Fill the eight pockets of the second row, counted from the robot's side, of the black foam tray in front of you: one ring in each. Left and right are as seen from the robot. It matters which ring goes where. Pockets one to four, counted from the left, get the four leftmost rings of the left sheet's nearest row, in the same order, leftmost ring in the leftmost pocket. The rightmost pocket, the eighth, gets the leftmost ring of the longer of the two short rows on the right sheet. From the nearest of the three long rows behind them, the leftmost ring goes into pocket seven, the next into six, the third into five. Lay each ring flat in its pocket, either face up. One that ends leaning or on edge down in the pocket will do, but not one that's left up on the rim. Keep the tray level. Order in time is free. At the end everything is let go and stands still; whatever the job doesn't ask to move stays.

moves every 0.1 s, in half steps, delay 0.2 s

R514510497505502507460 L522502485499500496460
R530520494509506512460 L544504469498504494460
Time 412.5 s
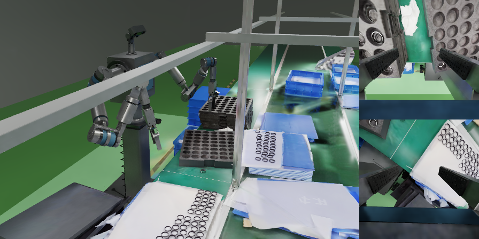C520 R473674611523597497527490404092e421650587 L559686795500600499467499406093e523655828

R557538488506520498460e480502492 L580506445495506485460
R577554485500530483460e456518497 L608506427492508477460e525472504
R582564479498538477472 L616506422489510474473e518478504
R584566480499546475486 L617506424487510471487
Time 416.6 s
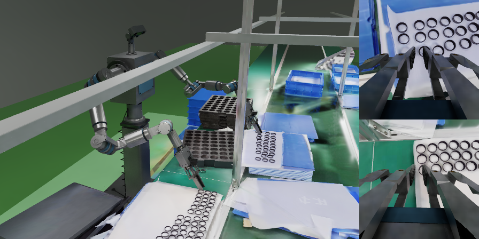C520 R528721593548585479459500409018e412668602 L636706739547584473452499412018e532641809

R502502499 L504502499
R502502499 L503502497
R501502497
R501502497
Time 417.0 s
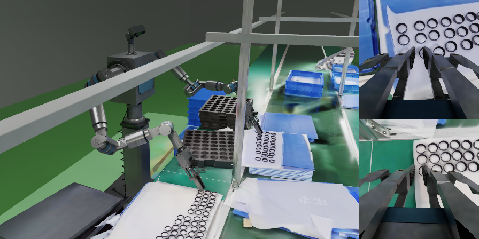C520 R529721593548585479459501409018e412668603 L637706738547584473452499412018e532640808

R502502499500500500482 L502502499499500498482
R502502499500500500482 L502502499499500498482
R501500497498500501492 L500502500500500500493
hold
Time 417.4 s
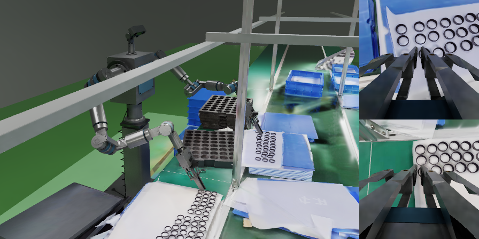C520 R530721592548585479459500409005e412668603 L638706738548584473452500413005e532640808

R488474507 L489474506
R475450513 L477450513
R460442519 L462444524
R448442521 L450446531
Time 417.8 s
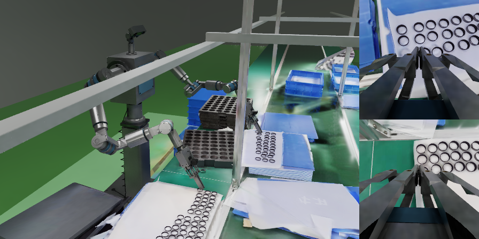C520 R527717594548585478459499409001e412667602 L635701739548583473451500413001e532642810

R465468510 L469472520
R490492502 L491496505
hold
hold
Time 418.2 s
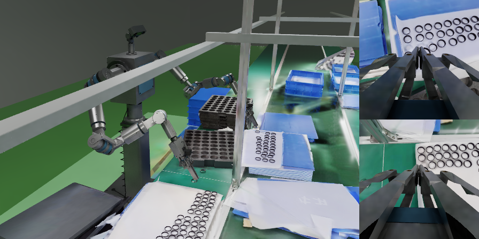C520 R521709597548585478459500409001e410666600 L629694742548583473451500413001e530645815

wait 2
R501498521502500499500 L480500503
R502496540504498499500 L458502509504498501500
R504492582509496497500 L417508517513498500500
R507490614514496497500 L385510523516498498500
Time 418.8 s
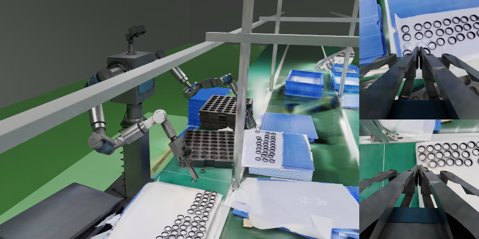C520 R521709599548585479459500409001e411667601 L626694743548584474452500412001e529647816

R509490631518494496500 L369514526520498497500
R508486633519492495500 L365514526523498498500
R507488636521492494500 L364514524525496497500
R509488635523492494500 L364512524526496497500
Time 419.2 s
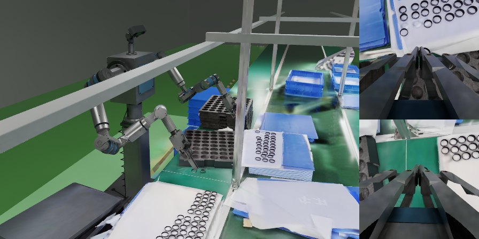C520 R522707623551585490462511408001e415670608 L602695748550586486454512412001e522656817

R507488636523490494500 L364510524528496496500
R507486638523490494500 L366510523528496496500
R507490636521492494500 L366512523525498497500
R508492633519494495500 L366512523523498498500e425542451
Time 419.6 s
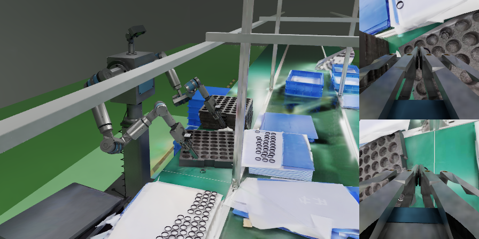C520 R524704651555583507469528409001e418674619 L573698753552585505458531415001e513664811

R508496621515494495500 L378516523518498498500e413544455
R505502609513494495500 L390520519515496499500
R504512586509496497500 L414522516511498500500
R503518567506498498500 L434524511506500500500e383540483
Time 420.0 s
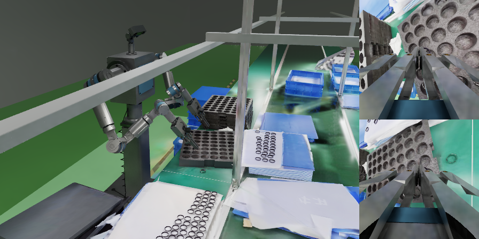C520 R526702678558579521475542413001e419678630 L547700758553582519460544420001e498671803

R502516542 L456522507e408528493
R501514527 L470518505
R500508513 L488508502
R499502504 L496504501
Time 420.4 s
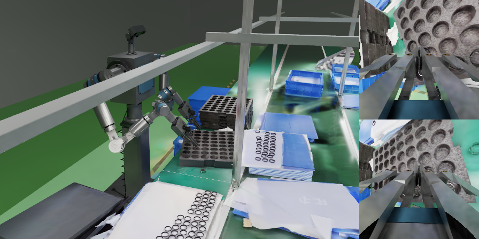C520 R526706690558577525476545414001e418679636 L534705761553581523461548421001e481678800

hold
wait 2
R499510498 L503510497
R501520496 L507522495
R501530496 L505532496
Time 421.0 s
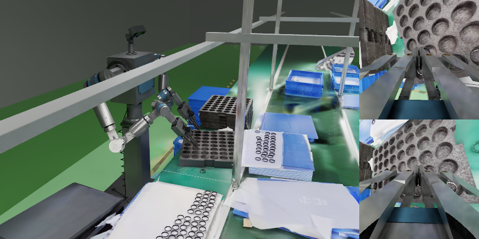C520 R526706692558577525476545414001e417680637 L533706761553581523460548421001e479679801

R501536496 L505538496e464510507
R499532498 L503536497e459510504
R498526501 L497530499
R500518500 L498518501
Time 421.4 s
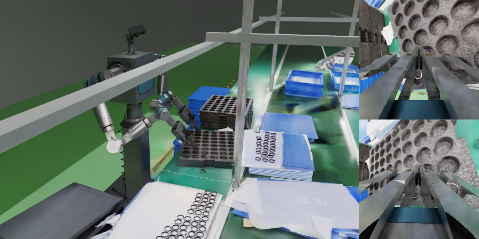C520 R527712691559577525476546414001e414680636 L535712760554581522460548422001e475680803

R500512500 L498512501
R500504500500500500514 L500506500500498500514
R500500500500500500512 L500500500500500500512e480500492
R499476492500500500509 L503476501500500500509e486498484
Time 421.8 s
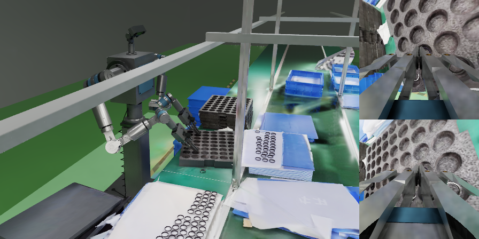C520 R526716691559577525476546414002e413681636 L535716759553581523461548421002e472680804

R498452488 L503454501
R496452436494502502507 L545434488492502501507
R489466387489506504508 L584426480485506501507
R487484364482508504506 L614448474479508501506
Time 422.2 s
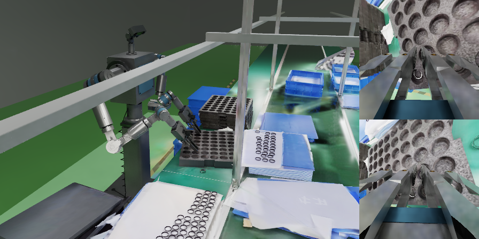C520 R525710687558578524476545414012e414680634 L537710760553582522460547421012e473679801

R485498365482508504500 L628474471477510502500
R486504361481510507500 L630484472477510502500e588478532
R486504361479510508500 L630484472475510501500e592474543
R486502362479510506500 L631484474473510501500
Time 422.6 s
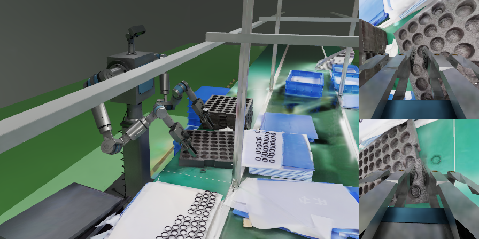C520 R523708660556582511469533411017e414677622 L560701754553585506454535418017e487675799

R484502363479510506500 L631486474474510503500
R484502361479510506500 L631484474474512503500e572464535
R486504361479510508500 L631484474474510503500e573458537
R487506364483508506500 L626486473477508502500
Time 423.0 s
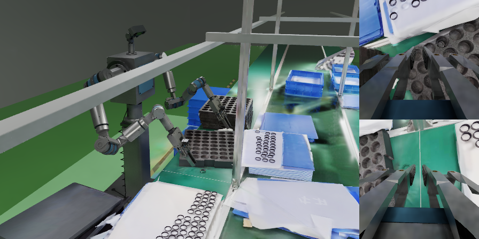C520 R519708631552585495462518409017e412673611 L588698748551585485447517417017e503669806

R488504368484508504500 L621488471479508501500
R492508384486506503500 L606492474485506501500
R497510399491504503500 L591496475487504500500
R513520429494504502500 L566508470492504501500
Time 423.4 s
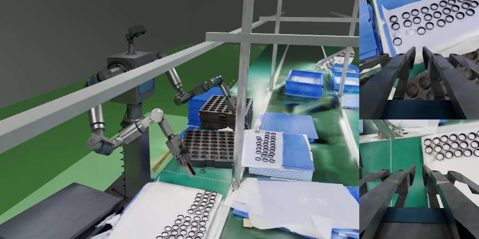C520 R517710603548585481456504410017e408668602 L614697742548582469441504419017e516660810

R526528454 L545522471
R525526476 L527520475
R520518484 L518514481
R511510494 L509506488
